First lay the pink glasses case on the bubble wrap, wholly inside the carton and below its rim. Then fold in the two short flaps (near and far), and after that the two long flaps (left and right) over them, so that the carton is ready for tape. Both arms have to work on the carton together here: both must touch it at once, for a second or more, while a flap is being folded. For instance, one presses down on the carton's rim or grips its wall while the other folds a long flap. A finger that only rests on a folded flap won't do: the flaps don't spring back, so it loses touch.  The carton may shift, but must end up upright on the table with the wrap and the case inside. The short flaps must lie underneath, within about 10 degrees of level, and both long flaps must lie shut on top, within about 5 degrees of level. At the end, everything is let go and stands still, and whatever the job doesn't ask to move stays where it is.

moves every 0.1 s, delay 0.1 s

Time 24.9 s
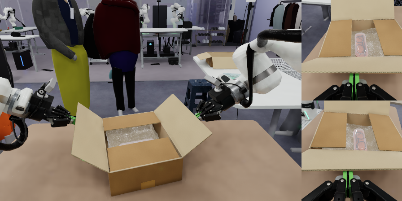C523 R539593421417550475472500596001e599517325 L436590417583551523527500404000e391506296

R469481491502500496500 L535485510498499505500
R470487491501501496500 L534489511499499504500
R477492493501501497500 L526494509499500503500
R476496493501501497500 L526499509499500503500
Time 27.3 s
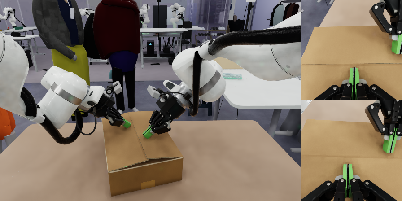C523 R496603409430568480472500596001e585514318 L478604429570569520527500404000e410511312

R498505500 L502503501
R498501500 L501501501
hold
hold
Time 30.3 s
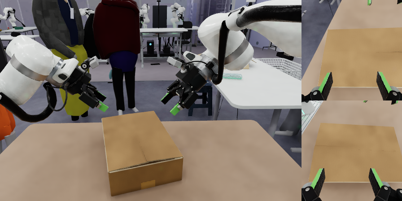C523 R514579414430569479472500596085e591511313 L460579424569569520527500404085e397506298

hold
hold
hold
hold
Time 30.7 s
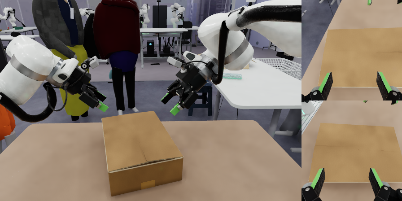C523 R514579414430569479472500596085e591511313 L460579424569569520527500404085e397506298

done
